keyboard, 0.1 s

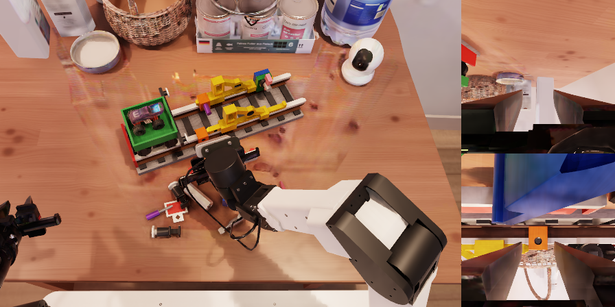R -26 735 373, -34 52 78, -92 0 -39, 34. L -349 633 210, -18 58 79, -97 0 -23, 35. Camera 784, 3 90 44, 100 -3 0

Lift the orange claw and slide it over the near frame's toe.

R> x1 L> x1
